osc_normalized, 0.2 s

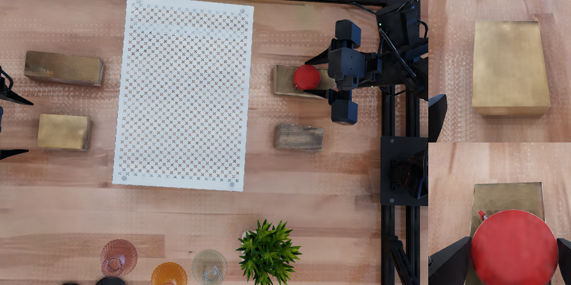R 186 -249 46, 3 71 -70, 100 -4 0, 51. L 67 277 74, -3 -69 -72, -100 5 -1, 79. Camera -4 1 846, 7 -8 -99, 3 -100 8

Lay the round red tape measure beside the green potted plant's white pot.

[-0.059, 0.000, 0.141, 0.005, -0.008, 0.036, 0.04, 0.000, 0.000, 0.000, 0.000, 0.000, 0.000, -1.00]
